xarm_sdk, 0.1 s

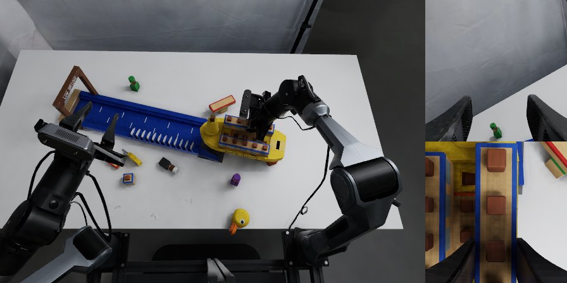R 353 -139 125, 8 32 -94, 97 -23 1, 31. L 242 212 392, 96 -25 -15, -29 -87 -39, 47. Camera -6 2 851, 38 -2 -92, -1 -100 2
right.set_servo_cartesian([353.0, -139.3, 125.5, 179.7, -19.4, 76.7])
right.set_gripper_position(265)
left.set_servo_cartesian([242.1, 212.4, 391.5, -110.4, -65.4, -86.2])
left.set_gripper_position(400)

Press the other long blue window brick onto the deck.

right.set_servo_cartesian([355.0, -139.4, 118.4, 180.0, -19.9, 76.1])
right.set_gripper_position(0)
left.set_servo_cartesian([242.1, 212.4, 391.6, -110.3, -65.4, -86.3])
left.set_gripper_position(402)
